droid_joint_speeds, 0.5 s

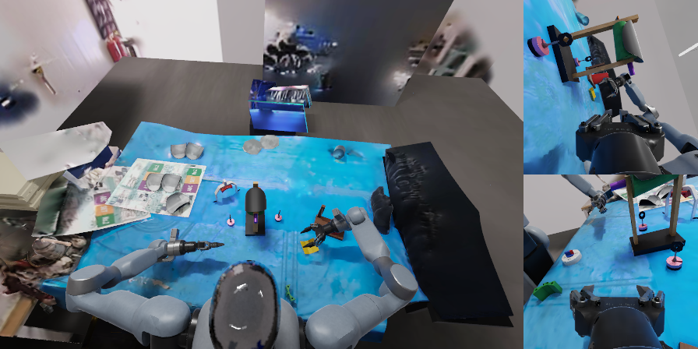R joints -1 34 -44 63 44 2 -86, 444 -234 89, -21 79 -58, 96 6 -26, 85. L joints 12 -19 63 -84 -107 25 69, 371 163 138, 15 -99 1, -27 -3 96, 16. Camera -56 -20 1242, 62 1 -79, 6 -100 3

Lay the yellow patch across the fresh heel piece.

[0.20, -0.04, -0.25, 0.09, -0.25, 0.31, 0.11, 0.17, 0.00, 0.00, 0.00, 0.00, 0.00, 0.00, 0.00, 0.83]
